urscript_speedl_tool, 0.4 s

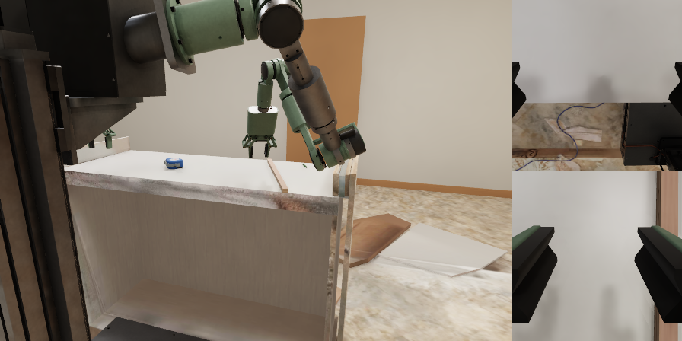R 10 233 1152, -7 86 51, 99 0 13, 47. L -652 246 1315, 3 100 -1, 96 -3 -29, 75. Camera 335, 0 25 97, 100 0 0

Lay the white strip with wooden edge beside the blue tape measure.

speedl(in_tool([-0.123, 0.152, -0.003, -0.05, -0.01, 0.09]), a=5) # right
rq_move(99) # right
speedl(in_tool([0.000, 0.000, 0.000, 0.00, 0.00, 0.00]), a=5) # left
rq_move(0) # left
